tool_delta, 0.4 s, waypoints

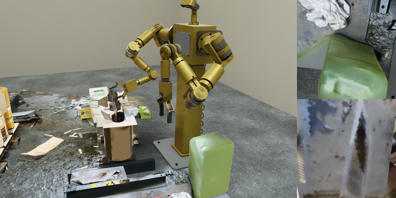R -300 688 1999, -91 32 -28, 37 91 -16, 77. L 93 603 1313, 2 100 0, -35 1 94, 91. Camera 1161, 0 34 94, 100 0 0

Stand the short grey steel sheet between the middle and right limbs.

R516512502499498498486 L500502501500500500500
